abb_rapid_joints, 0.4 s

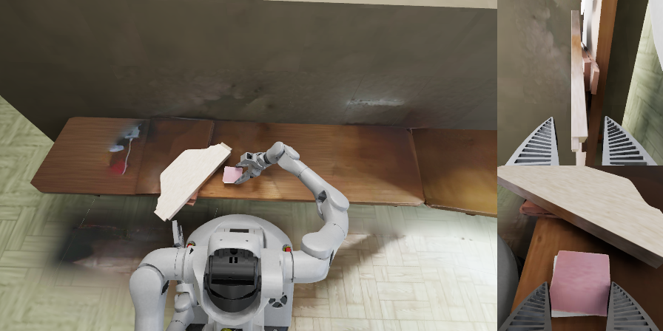R joints -1 -37 -64 -85 16 -28 58, 521 24 52, 1 61 -79, 100 -1 1, 86. L joints 113 0 5 -101 76 12 52, 235 302 50, 96 27 -5, -4 -6 -100, 71. Camera -99 -22 1349, 46 -1 -89, 2 -100 2
T_ROB_R: MoveAbsJ [-1.5,-36.7,-63.7,-84.6,15.6,-28.1,57.7], vmax, fine, tool0;
T_ROB_R: g_MoveTo 86.2;
T_ROB_L: MoveAbsJ [113.4,0.4,4.7,-101.0,75.5,11.9,52.0], vmax, fine, tool0;
T_ROB_L: g_MoveTo 70.6;

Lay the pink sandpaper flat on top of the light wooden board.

T_ROB_R: MoveAbsJ [3.5,-35.2,-61.9,-93.1,17.8,-41.1,59.0], vmax, fine, tool0;
T_ROB_R: g_MoveTo 83.4;
T_ROB_L: g_MoveTo 71.6;
